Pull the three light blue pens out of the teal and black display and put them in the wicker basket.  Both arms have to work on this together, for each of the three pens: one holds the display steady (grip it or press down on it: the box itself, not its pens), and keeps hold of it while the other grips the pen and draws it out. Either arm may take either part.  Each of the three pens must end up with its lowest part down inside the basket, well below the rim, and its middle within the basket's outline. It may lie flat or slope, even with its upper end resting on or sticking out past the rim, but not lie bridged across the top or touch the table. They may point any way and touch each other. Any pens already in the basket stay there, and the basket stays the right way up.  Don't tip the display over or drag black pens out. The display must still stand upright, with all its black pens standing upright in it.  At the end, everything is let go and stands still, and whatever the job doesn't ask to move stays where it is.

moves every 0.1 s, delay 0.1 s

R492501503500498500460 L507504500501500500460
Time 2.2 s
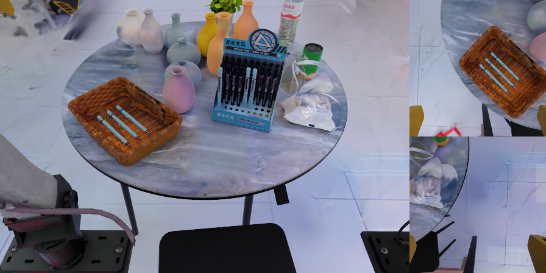C545 R603551374497588548600502502094 L427549375500588547600500501094

R484502506501497500460 L515508500501500500460
R476503509502492501460 L525513500505501499460
R473504510503488501475 L531513499510501499463
R476503508503488501487 L528511496510500499475
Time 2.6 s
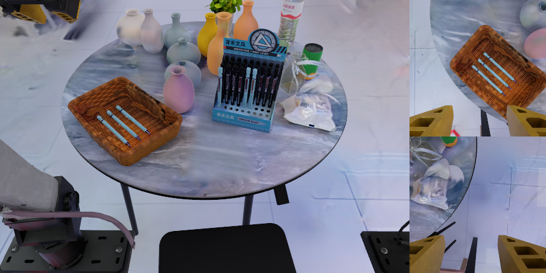C545 R598551376494587549600502508038 L433554376502588548600499496034

R475503507504486502500 L529512496510500498493
R474502506504483502500 L529515498511500498500
R472501506505482502500 L531517498511500497500
R471500506505481502500 L531517498512500497500
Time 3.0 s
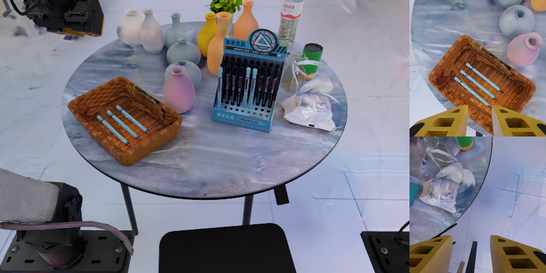C545 R592553379488586550598502520031 L445560376507581558599499489019

R470500506505480502500 L531517498512500497500
R471500505505480502500 L529517498512500497500
R471501506505480502500 L529517499512499498500
R470503506504480502500 L529517499512499498500
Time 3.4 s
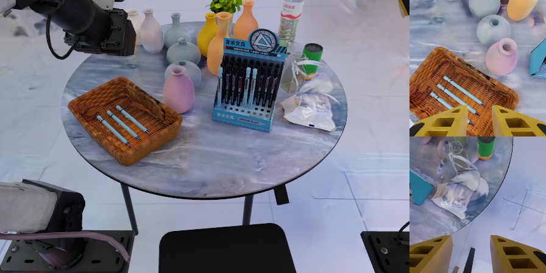C545 R584553382478583551593502536031 L458567376515572568598497482019

R470503507504480502500 L527517500512499498500
R470504507504480502500 L526517500512498498500
R470504507504479502500 L527517501513499497500
R471504505504479503500 L526517501512499498500
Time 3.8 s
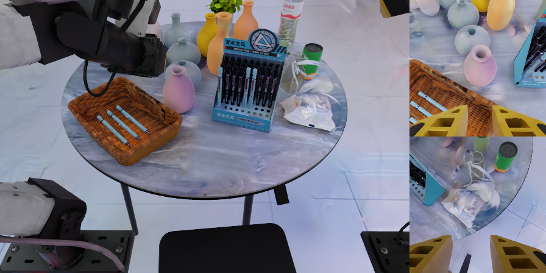C545 R576554385468580550585501553031 L473575376522559577597498474019

R470504506504479503500 L526518500512499498500
R470504505504479503500 L527520501512499499500
R469504505504479502500 L526522501511499499500
R469505505505479502500 L526523501510499500500
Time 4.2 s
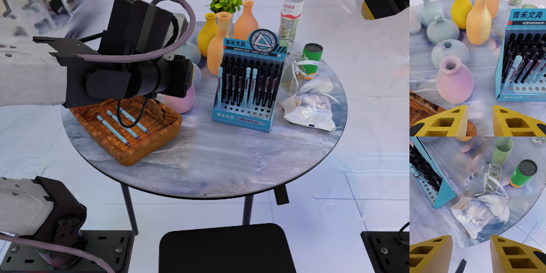C545 R569556387459578547576501565031 L484580376528547583595498469019

R468505506505478503500 L527523501510500500500
R471505504504480503500 L523520501508499501500
R468507505505478503500 L517519501505498503500
R465507506506476503500 L514514501503497503500
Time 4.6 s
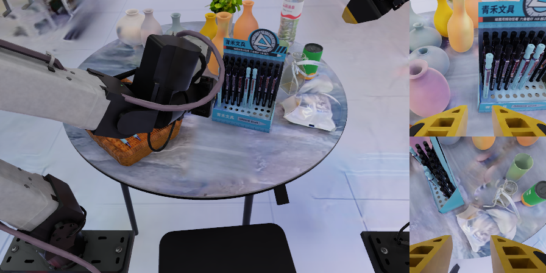C545 R561558390450576541563499578031 L495587376532538587594498466019

R472506503505480503500 L507508501502497502500
R475507503504481503500 L502502502502497501500
R477505502505483503500 L499495503503497499500
R475506502504483503500 L499496502
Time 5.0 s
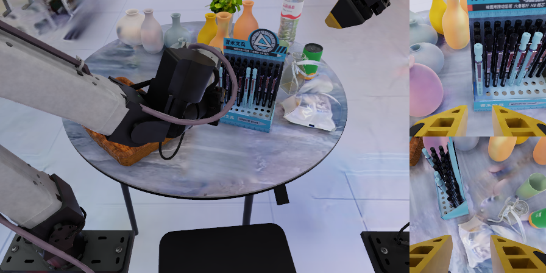C545 R554561392443574535549497587031 L498591376531538587594501466019

R478506501504485503500 L500497501
R483503500503488503500 L500498501
R486502500502491502500 L499498501
R487504499502493502500 L499498501
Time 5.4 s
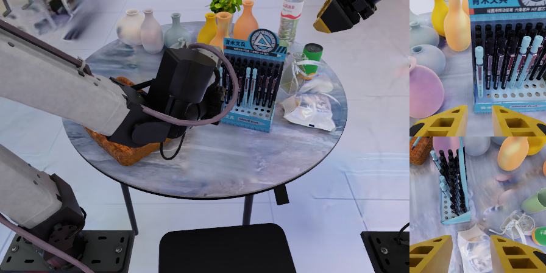C545 R550563393439573531540495592031 L497590376530537588595501467019

R487504500502493502500
R487505499501494502500
R487507499500494502500
R488507499500494502500
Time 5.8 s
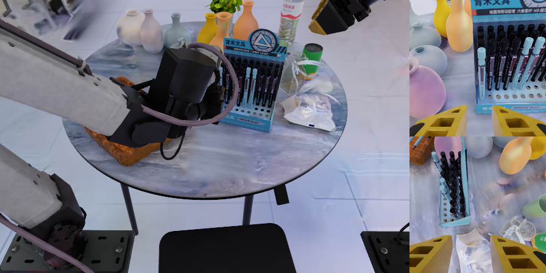C545 R548564394438572530537493593031 L497590377529536589595502468019

R490505498500495502500
R492503498500496502500
R492501497500496502500
R493501497500496502500
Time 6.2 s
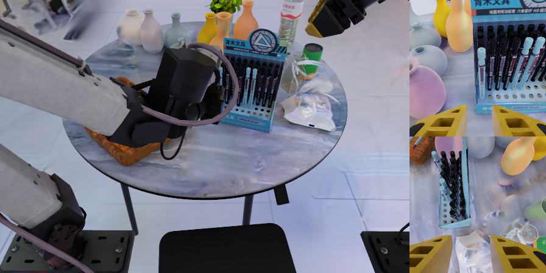C545 R547566395437572529536493593031 L497590377529536589595501468019

R493501497500496502500
R493501497500496502500
R494501498500497502500
R496501499
R498500499
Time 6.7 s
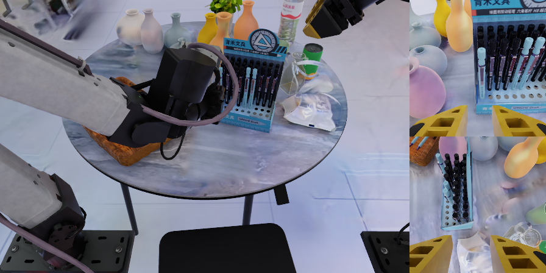C545 R545566394436571528534494594031 L497590377529536589595501468019

hold
hold
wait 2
R497507502 L502500502
R493513504 L503500504
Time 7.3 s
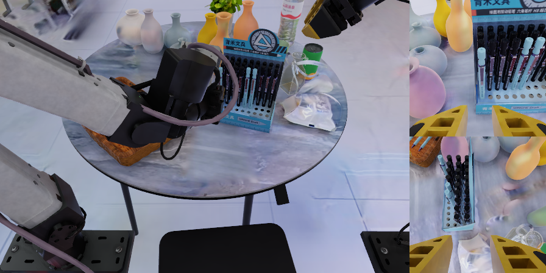C545 R545566394435571527533494594031 L497590377529536589595501468019

R490520504499499500500 L504501507
R489524505 L505501510499499501500
R489525506 L507499512
R490523505498501499500 L507496514
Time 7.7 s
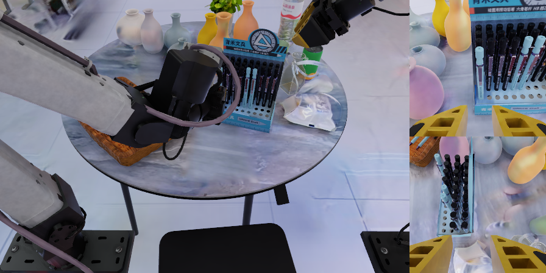C545 R540572396433570527530492595031 L498591377529536589595502468019

R494516504498501499500 L505498512500499500500
R496514504498502499500 L505498512
R497512505499503499500 L505497512
R497513504498503499500 L504497512
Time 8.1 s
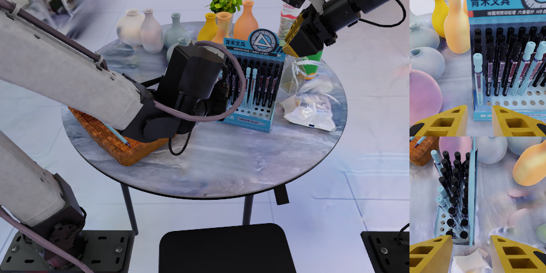C545 R537578397432569525528492596031 L499591380527537589595502470019

R499510503498503498500 L504497509
R500509503498503498500 L504497508
R499508504499503499500 L504497508
R499509504499503499500 L504497509
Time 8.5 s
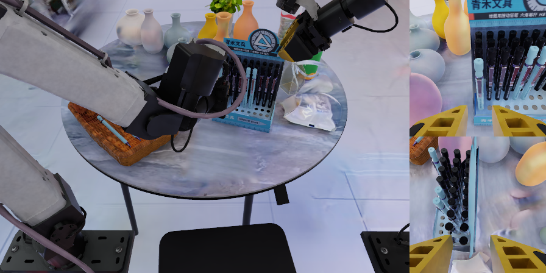C545 R536580397433570525528493596031 L500591382527536589595502470019

R500508503498504498500 L503498508
R502506502498504498500 L503497506
R502503502499504499500 L503497505
R503502503499503499495 L503497505
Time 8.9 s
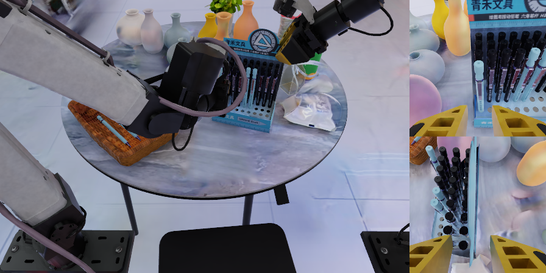C545 R535582397433570525528493596031 L500591382527537589595502470019

R503501502499503499495 L503497505
R503501502499503499492 L502498504
R503501502499503499492 L501500502
R502500502499502499492
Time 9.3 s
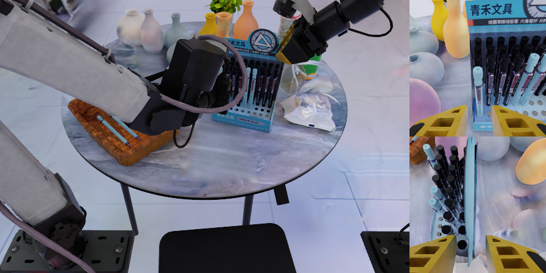C545 R535582398433570525529493595022 L501590383528536589595502469019

R501500501500501499493
hold
hold
hold
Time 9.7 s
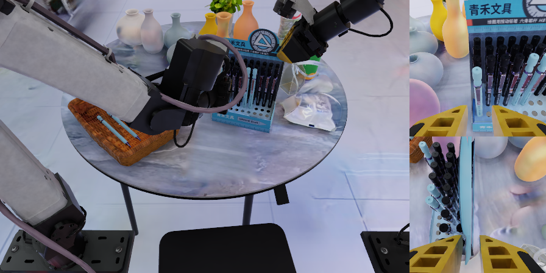C545 R536582398435571526531494595013 L501590383528536589595502469019

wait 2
R500498500500500500495
R500498500500500500495
R499498501500500501495
R499498502501500501495
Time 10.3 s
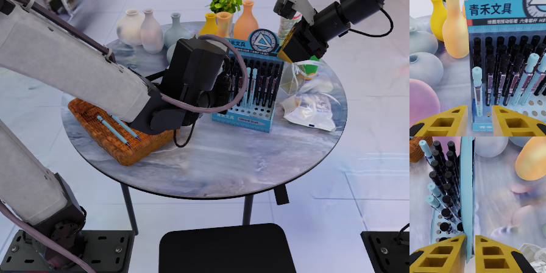C545 R536583398435571526531494595005 L501590383528536589595502469019

R499498501
R500498502
R500498502
R500498502
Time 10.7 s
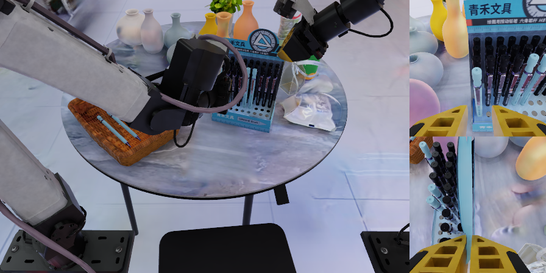C545 R536583397434571525532496595001 L501590383528536589595502469019

R500501502502499500506
R500503502
R500503501
R501504501
R501505500
R501505499
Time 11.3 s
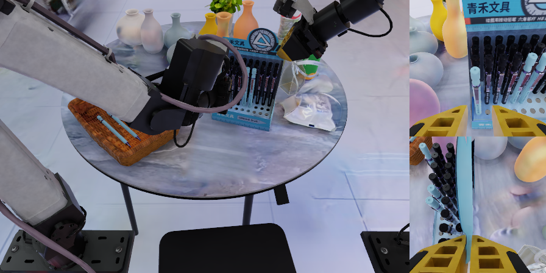C545 R535582398434570526531495595001 L501590383528536589595502469019

R501505499
R501505499
R501505499
R502505498
R502505498
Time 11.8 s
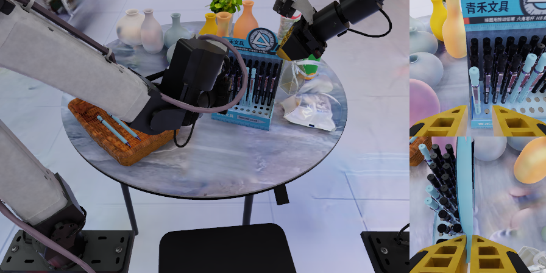C545 R535582398433570526531494595002 L501590384528536589595502469019

R502505498
R502505498
R502505498
R502505498 L498500502
R503505498 L496499504
R502505498 L497500505
R502505498 L501500505
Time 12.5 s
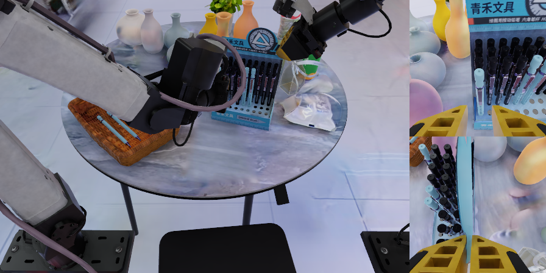C545 R535582398433570526531494595002 L499590385527536589596502471019

R503505498 L505500508
R503505498 L507499511
R503505498 L507498509
R503505498 L507499508
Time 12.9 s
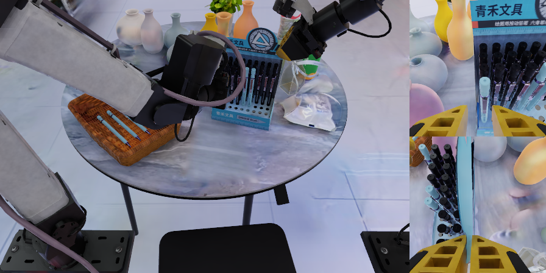C545 R535582398433569526531494595002 L500590388526537589596502471019

R503505498 L507499507
R503505498 L506499507
R503505498 L506499506
R503505498 L506499507
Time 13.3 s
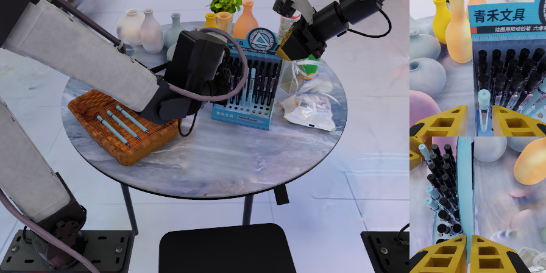C545 R535582398433569526531493595002 L501590391526537589596502471019

R503505498 L506499506
R503505498 L505499504
R503505498 L504499501
R503505498 L503499500
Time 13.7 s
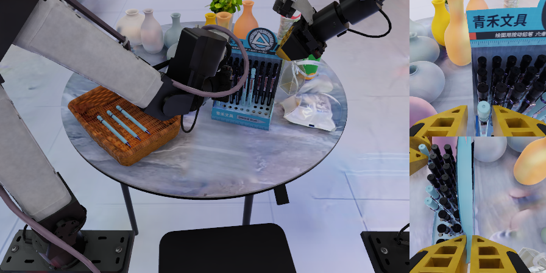C545 R535582398433569526531493595002 L502590392527537589596502471019

R503505498 L503500499
R503505498 L503500499
R503505498 L503500499
R503505498 L502500499
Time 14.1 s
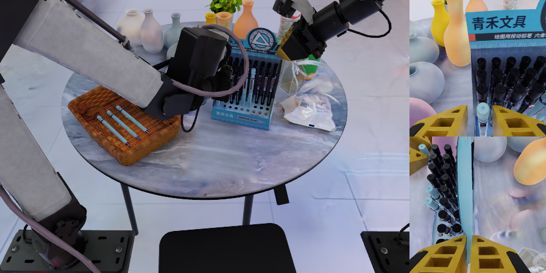C545 R535582398433569526530493595002 L502590393527536589595502470019

R503505498
R503505498
R503505498
R503505498
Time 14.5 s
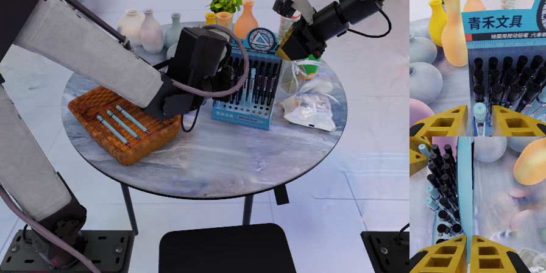C545 R535582398433569526530493595002 L502590392528537589595502469019

R503505498 L501500500500500500495
R503505498 L502500500500500500495
R503505498 L501500499500500500493
R503505498 L501500500500500500494
R503505498 L501499499500500499495
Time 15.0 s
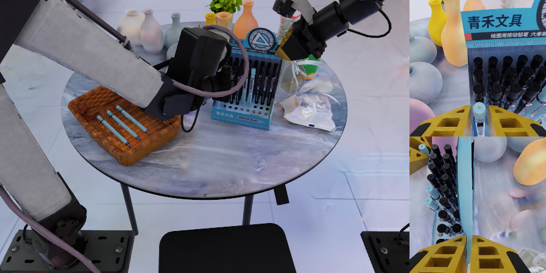C545 R535582398433569526530493595002 L502590392528537589595502469009

R503505498 L501499499500500499495
R503505498 L501499500500500500495
R503505498 L501500500500500500495
R503505498 L501499500500500500506
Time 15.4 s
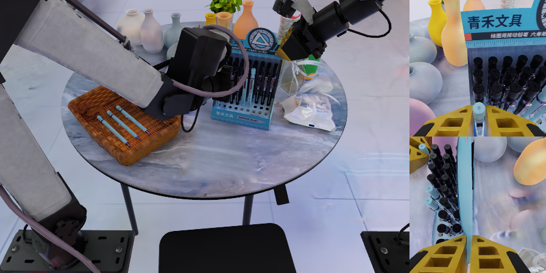C545 R535582398433569526530493595002 L502590392528537589595502469008

R503505498
R503505498 L501491500
R503505498 L500484500
R503505498 L500473500
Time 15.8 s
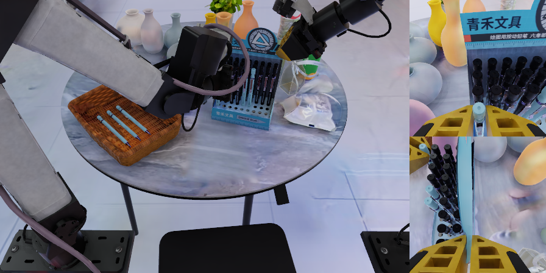C545 R535582398433569526530493595002 L503590393528538588595502469008

R503505498 L499461499
R503505498 L499455499503499497500
R503505498498501498500 L499455499503499497500
R503505498 L498464500503499497500
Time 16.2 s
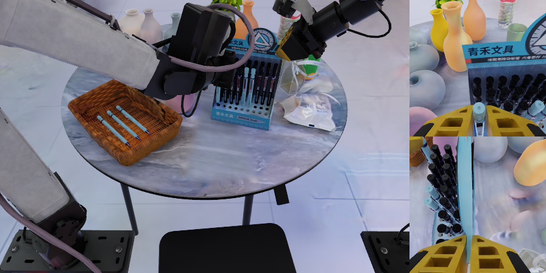C545 R535582398433569526530493595002 L503580393528539588595503469008

R503505499 L497471500502499498500
R503504498 L493480490
R503504498 L490484480
R502504498 L481488470497495497500
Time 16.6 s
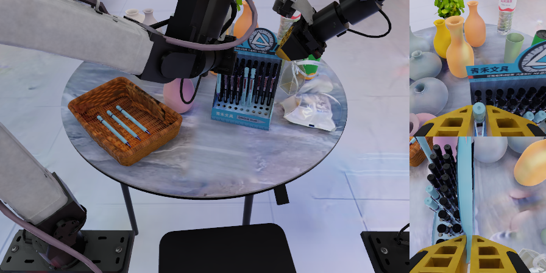C545 R535582398433569526530493595002 L503574392528538588595502469008

R502504498 L472497465491491496500
R502504498 L471504472491489496500
R502504498 L467507483489486494500
R502504498 L460512491484484494500
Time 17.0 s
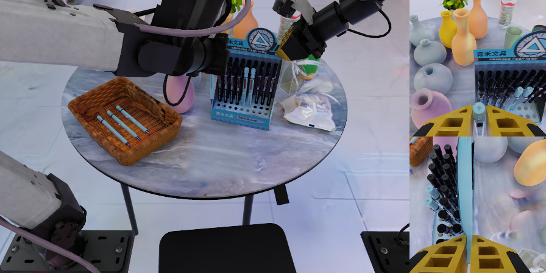C545 R535582398433569526530493595002 L498572382525545586596499472008

R502504498 L456511498482482493500
R503504499 L458500506483482489500
R503504499 L462495509484483487500
R502504498 L464498509483484487500
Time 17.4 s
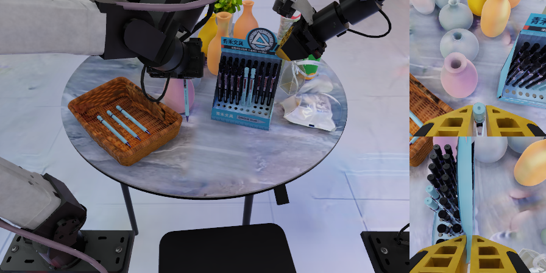C545 R535582398433569526530493595002 L483578381510563577599495491008

R502504498 L466501509482485488500
R502504498 L467505509481486489500
R502504498 L468509509479486490500
R502504498 L468509509479486490500
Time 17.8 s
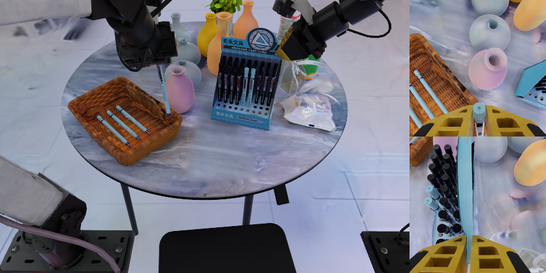C545 R535582398433569526530493595002 L469578385502577563598487512008

R502504498 L469508510480486490500
R502504498 L469508510481487491500
R503504498 L469510510481487491500
R503504499 L469513509480487491500
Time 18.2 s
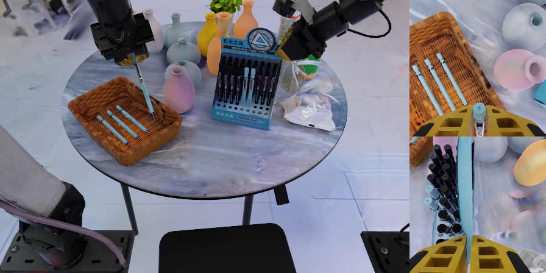C545 R535582398433569526530493595002 L456581388499590544594485532008

R502504498 L471517509480487492500
R502504498 L472520508480487492500
R502504498 L475525507480486492500
R502504498 L477528505480486492500
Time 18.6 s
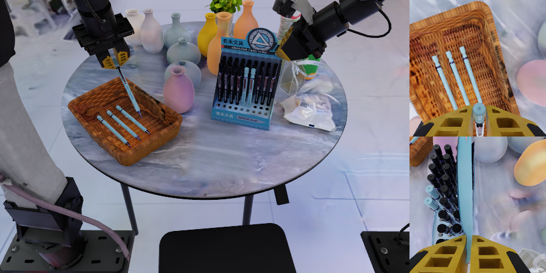C545 R535582398433569526530493595002 L443587392500598518585490552008

R502504498 L483533503480485493500
R502504498 L487536502480485493500
R503504499 L492536499484487494500
R503504499 L496533498489489496500
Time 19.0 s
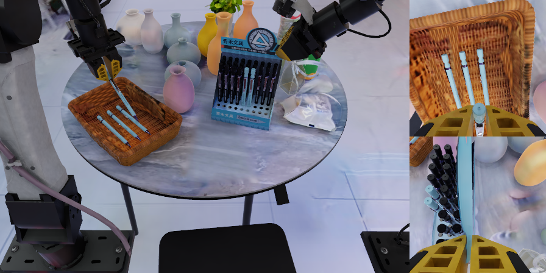C545 R535582398433569526530493595002 L438599394505600498577497564008

R502504498 L499527496492492497500
R502504498 L500524495493493498500
R502504498 L499523493492494498500
R502504498 L498522491493495498500
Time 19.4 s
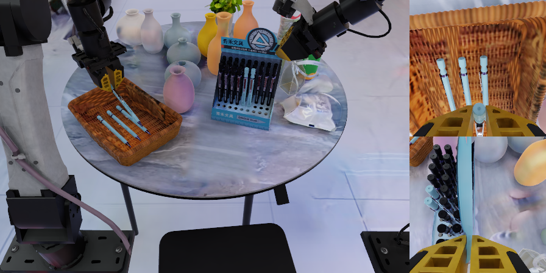C545 R535582398433569526530493595002 L438605395507600493573499568008

R502504498 L498520491495496499500
R502504498 L498518491495497499500
R502504498 L499518489495497499500
R503504499 L499519489495497499500
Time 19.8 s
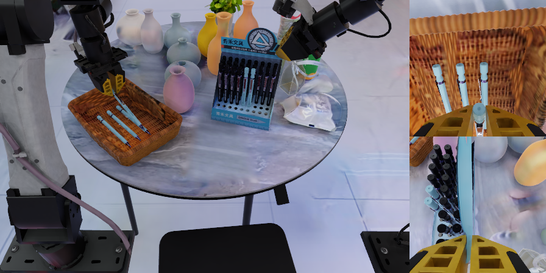C545 R535582398433569526530493595002 L438609396508599493573499569008

R503504499 L499519488495497499500
R502504498 L498516488494497499500
R502504498 L498513488494497499500
R502504498 L499511489495498499500
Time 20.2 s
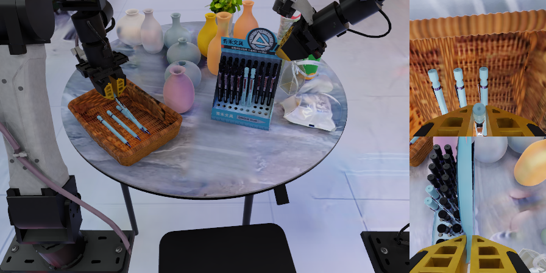C545 R535582398433569526530493595002 L438611396508599493572499569008

R502504498 L499510489495498500500
R502504498 L499510489495498500500
R502504498 L499508491496498500500
R503504499 L499505494497498500500
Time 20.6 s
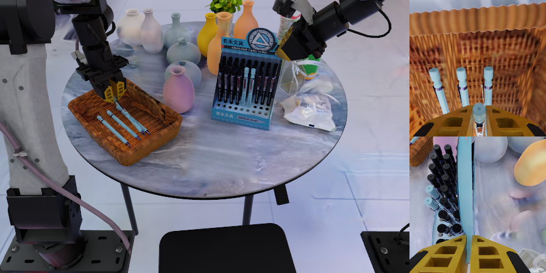C545 R535582398433569526530493595002 L438613394508599491572501570008

R503504499 L499502497
R502504498
R502504498
R502504498
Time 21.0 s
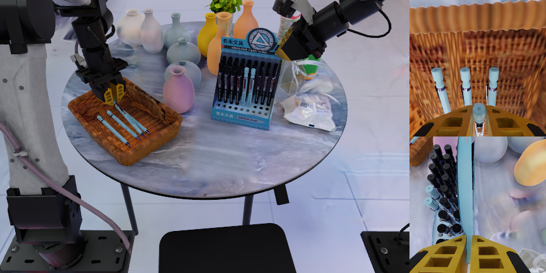C545 R535582398433569526530493595002 L437614393508599489571502571008

R502504498
R502504498 L500497500500500500514
R502504498 L500494500500500500510
R502504498 L500485501501501500505
R503504499 L500475502
